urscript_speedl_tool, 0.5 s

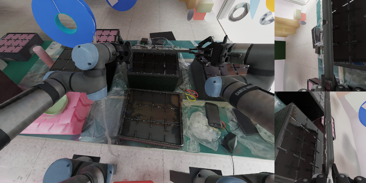R 261 386 483, -63 42 66, 1 -84 54, 13. L -83 392 519, 28 53 80, -5 84 -54, 13. Camera 750, -4 84 54, 100 4 0

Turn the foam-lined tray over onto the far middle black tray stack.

speedl(in_tool([-0.031, -0.022, 0.046, -0.05, 0.00, -0.13]), a=5) # right
rq_move(254) # right
speedl(in_tool([-0.018, 0.023, 0.052, 0.12, -0.02, 0.03]), a=5) # left
rq_move(255) # left
